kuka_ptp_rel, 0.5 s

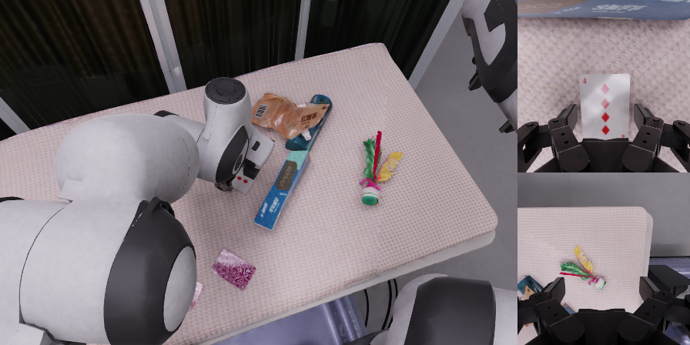R joints -71 -30 31 -138 16 112 -5, 335 -494 330, 0 0 -100, -100 1 0, 85. L joints -23 36 -9 -113 10 147 55, 512 -80 15, -1 0 -100, -66 75 1, 66. Camera 98 13 893, 41 -15 -90, -35 -94 0

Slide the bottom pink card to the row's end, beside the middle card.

R: GRIP(84.8)
L: PTP_REL {A1 -0.22, A2 0.01, A3 0.13, A4 0.03, A5 0.02, A6 -0.09, A7 -0.14}
L: GRIP(51.2)
